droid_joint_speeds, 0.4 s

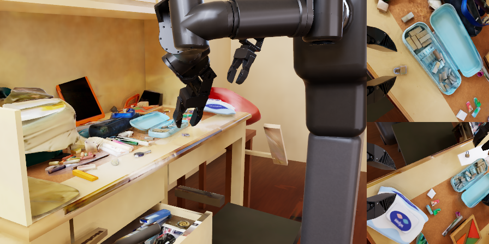R joints 45 -95 -49 -116 -46 47 55, 427 -349 338, 21 40 -89, 89 -46 0, 45. L joints -91 43 -104 -114 119 34 45, 452 43 231, 41 -30 -86, -57 -82 1, 47. Camera -146 1137 528, 47 -85 -23, -88 -48 0

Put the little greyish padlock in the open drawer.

[0.00, 0.00, 0.00, 0.00, 0.00, 0.00, 0.00, 0.51, -0.01, -0.13, 0.00, 0.05, 0.09, -0.03, 0.09, 0.50]
